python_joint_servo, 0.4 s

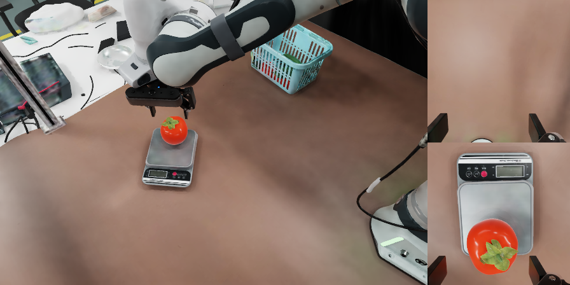R joints 7 30 20 -95 -13 123 -102, 618 -254 160, 1 -2 -100, 74 67 -1, 88. L joints -3 -4 5 -93 -1 84 -9, 504 547 469, -9 -4 -100, 19 -98 2, 88. Camera 149 -3 739, 44 -39 -81, -67 -75 -1
right.servo_j([0.114, 0.522, 0.358, -1.661, -0.234, 2.145, -1.775])
right.gripper.move(0.088)
left.servo_j([-0.048, -0.072, 0.080, -1.622, -0.022, 1.458, -0.154])
left.gripper.move(0.088)

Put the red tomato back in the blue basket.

right.servo_j([0.099, 0.562, 0.362, -1.648, -0.220, 2.163, -1.813])
